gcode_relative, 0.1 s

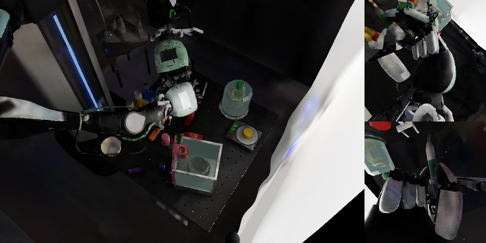R 376 52 136, -70 70 -13, -71 -71 2, 14, tips 43 93 66, 44 52 71, 24 75 5, 38 75 -8, 53 71 -22. L 375 52 171, -18 -18 -97, 71 -71 1, 22, tips 22 -96 74, 22 -48 76, 16 -73 12, 32 -74 0, 49 -73 -10. Camera 724 -396 902, -28 41 -87, 82 57 0

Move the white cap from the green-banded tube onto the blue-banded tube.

T1 G91 G1 X0.0 Y0.0 Z0.0 A0.0 B0.0 C0.0 S0.0
T2 G91 G1 X0.2 Y0.0 Z3.6 A0.0 B0.0 C0.0 S0.0
